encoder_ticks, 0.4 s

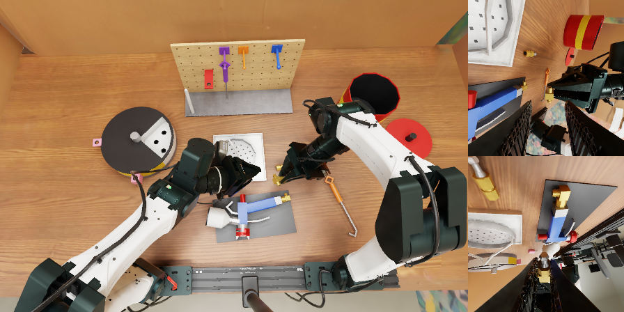R joints 9 105 71 -73 -39 78, 248 -103 112, -31 59 -74, -94 -30 15, 16. L joints -31 79 37 0 36 -72, 249 -15 143, 22 -82 -53, 30 -46 84, 41. Camera 68 26 801, 34 0 -94, -3 -100 -1
2155,3238,2856,1223,1603,2941,16,1699,2944,2470,2053,2462,1226,41

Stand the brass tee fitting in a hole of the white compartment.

2177,3243,2864,1237,1582,2981,0,1679,2951,2450,2093,2484,1214,40
